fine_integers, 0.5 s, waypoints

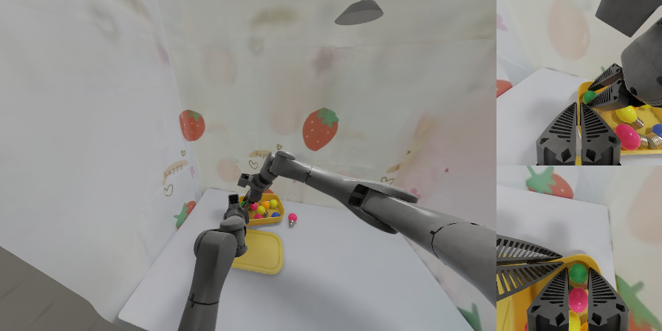R 577 45 31, 20 38 -90, 98 -16 15, 48. L 530 78 45, 79 4 -62, 10 -99 6, 7. Base. Camera 47 24 607, 85 0 -53, 0 -100 0
57687,4538,3088,-21970,-19201,-6174,4791,53040,7818,4500,28083,1899,13723,697,0,0,0

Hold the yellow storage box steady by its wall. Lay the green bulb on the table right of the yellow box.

57726,4544,2901,-21985,-19193,-6170,3707,53162,7693,4709,28076,1897,13741,7,0,-2,-2
